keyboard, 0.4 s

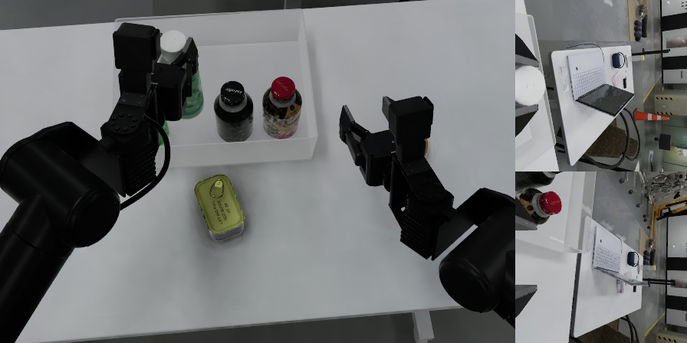R 159 798 443, -22 37 90, 97 0 24, 55. L -117 727 505, 17 37 92, 98 0 -18, 37. Camera 992, 0 92 40, 100 0 0

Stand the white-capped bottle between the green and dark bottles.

L> f40 x15
